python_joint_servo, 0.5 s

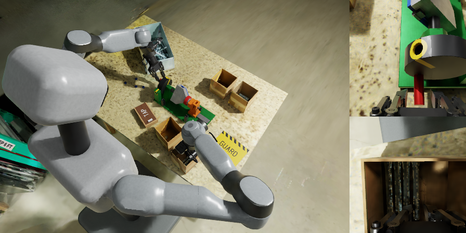R joints 32 31 -88 120 -20 15 -65, 350 -178 17, 6 5 -100, 11 99 5, 19. L joints 150 54 -92 -49 -47 -3 67, 611 221 64, -1 -50 -87, -100 2 0, 38. Camera -47 -406 1143, 41 33 -85, 63 -77 0
right.servo_j([0.567, 0.545, -1.528, 2.099, -0.353, 0.262, -1.135])
right.gripper.move(0.019)
left.servo_j([2.615, 0.951, -1.614, -0.852, -0.817, -0.052, 1.173])
left.gripper.move(0.038)

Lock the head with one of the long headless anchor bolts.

right.gripper.move(0.000)
left.servo_j([2.614, 0.950, -1.611, -0.852, -0.824, -0.049, 1.172])
left.gripper.move(0.000)
